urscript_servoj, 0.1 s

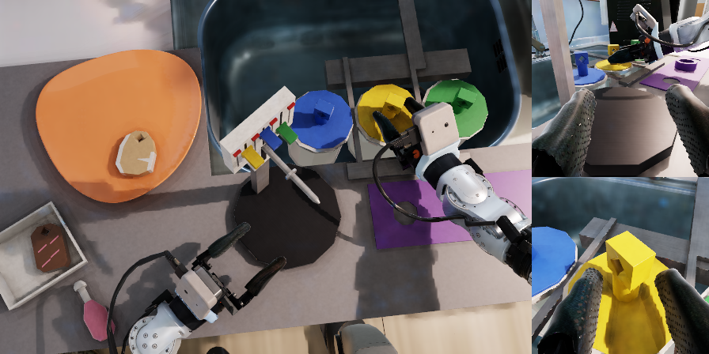R joints -42 -64 66 15 80 -13 -8, 399 -218 39, 92 18 -35, 19 -98 1, 39. L joints -8 32 -22 1 -33 -15 -43, 263 27 78, 43 -90 7, -90 -43 0, 53. Camera 163 45 803, 25 -7 -97, -28 -96 0
servoj([-0.7304, -1.1112, 1.1541, 0.2621, 1.3970, -0.2331, -0.1418]) # right
rq_move(126) # right
servoj([-0.1331, 0.5572, -0.3806, 0.0151, -0.5812, -0.2560, -0.7591]) # left
rq_move(83) # left

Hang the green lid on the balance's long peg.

servoj([-0.7334, -1.1122, 1.1553, 0.2508, 1.4055, -0.2169, -0.1500]) # right
rq_move(125) # right
rq_move(78) # left
